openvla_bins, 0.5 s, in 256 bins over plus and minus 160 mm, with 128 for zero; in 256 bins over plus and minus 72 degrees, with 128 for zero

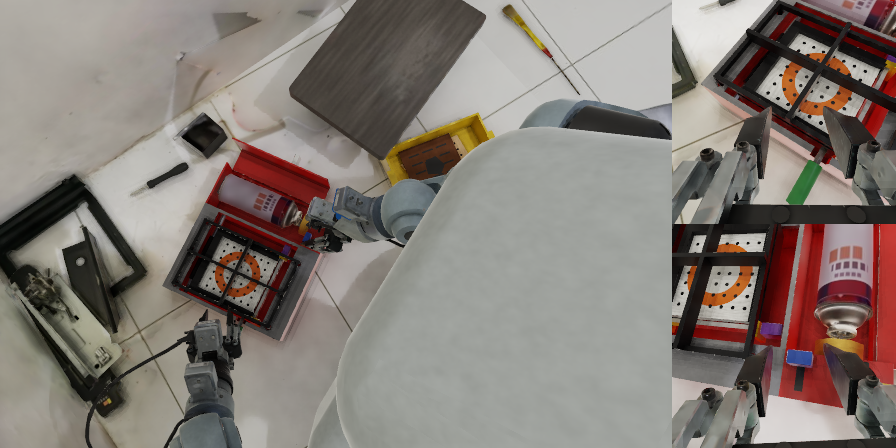R -58 21 1091, -60 14 79, 23 -91 34, 41. L -225 168 1025, -13 -53 84, 99 -13 7, 40. Camera 1200, 0 -20 -98

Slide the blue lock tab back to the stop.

128 132 145 128 127 128 31 128 128 128 128 128 128 102
